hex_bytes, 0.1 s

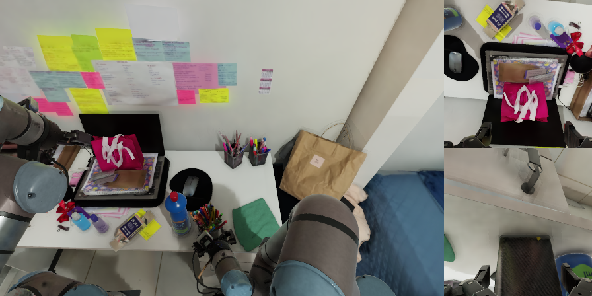R -28 901 356, -28 60 75, -94 0 -35, 87. L -426 514 458, -3 87 50, -100 1 -8, 88. Camera 947, 2 75 66, 100 -2 0

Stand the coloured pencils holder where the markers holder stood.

8008008008008008000BE800800800800800800000
